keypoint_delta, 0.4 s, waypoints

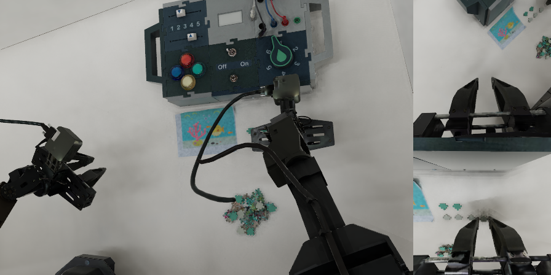R -61 835 54, 1 100 2, 100 -1 6, 20. L -465 722 0, 23 94 24, 78 -3 -63, 30. Camera 859, -29 95 7, 96 29 0

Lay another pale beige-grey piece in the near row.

R501509499508500497496500497 L500500500500500500500500500
